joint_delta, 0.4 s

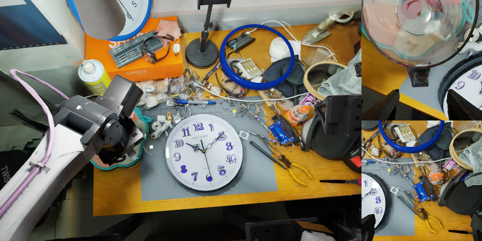R joints -14 74 90 -78 -7 -11, 277 -331 311, 48 0 -88, -1 -100 -1, 90. L joints -31 97 81 -73 0 -64, 266 129 154, 3 -1 -100, 55 -83 2, 45. Camera 146 -1 760, 27 -2 -96, -8 -100 0

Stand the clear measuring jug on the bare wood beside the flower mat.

L497506491498503493499
